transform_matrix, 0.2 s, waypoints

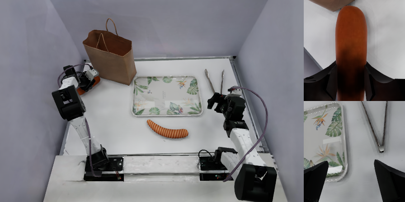R 306 -316 144, 91 2 -41, -8 -97 -22, 83. L 517 476 30, 62 -25 -75, -66 -69 -31, 38. Camera -162 32 969, 50 1 -87, -1 -100 -2
right matrix: 0.401 -0.081 0.913 0.306 -0.233 -0.972 0.016 -0.316 0.886 -0.219 -0.409 0.144; gripper: 0.083
left matrix: 0.433 -0.657 0.617 0.517 -0.680 -0.687 -0.254 0.476 0.591 -0.309 -0.745 0.030; gripper: 0.038

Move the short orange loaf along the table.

right matrix: 0.400 -0.081 0.913 0.306 -0.233 -0.972 0.016 -0.316 0.886 -0.219 -0.408 0.144
left matrix: 0.433 -0.657 0.617 0.515 -0.680 -0.687 -0.254 0.474 0.591 -0.309 -0.745 0.035; gripper: 0.031
